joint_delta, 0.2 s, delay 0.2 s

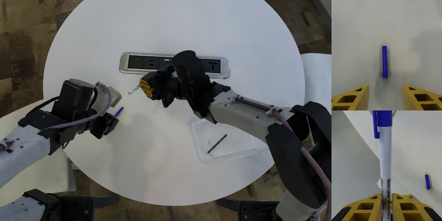R joints 38 114 64 17 -28 103, 358 70 97, 29 83 -48, -61 -22 -76, 8. L joints -22 78 38 -23 7 12, 271 180 54, 37 -27 -89, -58 -81 0, 33. Camera 71 -8 725, 31 2 -95, 3 -100 -1

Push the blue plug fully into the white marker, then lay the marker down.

R500498500500500501492 L506483483508507503501
